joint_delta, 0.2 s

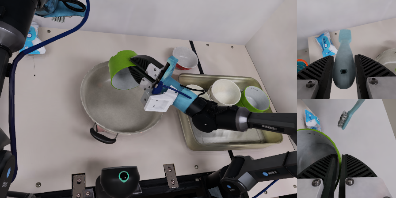R joints 41 80 -27 1 -43 -77, 312 -11 223, 75 66 -9, 22 -12 97, 6. L joints -14 80 -89 1 60 1, 383 200 316, 67 -15 -73, -23 -97 -1, 30. Camera -107 193 734, 48 -35 -80, -18 -94 30

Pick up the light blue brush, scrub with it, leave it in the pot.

R506498531503448472494 L504501494500504496470
